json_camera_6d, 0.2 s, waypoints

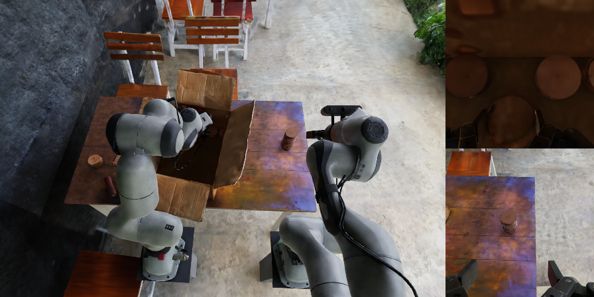R 382 -49 993, 3 -1 100, 100 0 -3, 87. L -131 -63 1426, 5 22 97, 98 18 -9, 62. Camera 1242, 0 -49 -87
{"right": {"position": [0.382, -0.049, 0.993], "rotation": [0.003, -1.000, -0.010, 1.000, 0.003, -0.031], "gripper": 0.087}, "left": {"position": [-0.131, -0.063, 1.426], "rotation": [0.198, -0.959, 0.205, 0.979, 0.182, -0.094], "gripper": 0.062}}

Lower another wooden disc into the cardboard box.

{"right": {"position": [0.382, -0.049, 0.993], "rotation": [0.003, -1.000, -0.011, 1.000, 0.003, -0.031], "gripper": 0.087}, "left": {"position": [-0.131, -0.063, 1.426], "rotation": [0.199, -0.958, 0.206, 0.978, 0.183, -0.096], "gripper": 0.079}}
